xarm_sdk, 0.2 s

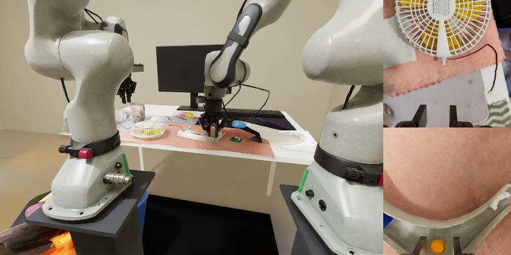R 370 8 26, 0 -1 -100, 40 -92 1, 30. L 420 443 165, 0 0 -100, -94 34 0, 26. Camera -405 -28 333, 93 16 -33, 17 -99 0
right.set_servo_cartesian([370.3, 8.0, 25.7, 179.2, 0.3, 23.7])
right.set_gripper_position(295)
left.set_servo_cartesian([419.6, 442.8, 164.5, -180.0, 0.0, -109.6])
left.set_gripper_position(256)

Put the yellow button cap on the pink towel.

right.set_servo_cartesian([370.9, 11.8, 14.3, 180.2, 0.1, 23.3])
right.set_gripper_position(219)
left.set_servo_cartesian([419.7, 442.8, 164.5, -180.0, -0.1, -109.6])
left.set_gripper_position(253)
